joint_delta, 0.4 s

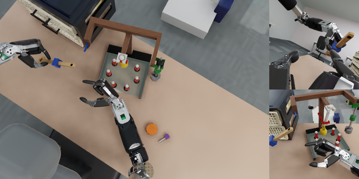R joints -51 -23 41 -75 -35 -29 21, 349 27 151, -28 92 27, 90 15 40, 60, tips 22 4 163, 10 76 151, -2 34 79, -16 33 80, -26 24 71. L joints -51 67 -36 -96 27 28 -25, 400 203 163, 5 -60 -80, 100 3 4, 13, tips -23 31 158, -10 52 146, 2 34 81, 17 32 80, 27 23 72. Camera 226 -231 1097, 21 8 -97, 39 -92 1

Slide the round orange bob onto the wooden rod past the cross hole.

R500374496426643507523507t500500500i500500500 L490489495524493488493487t500499500i500500500
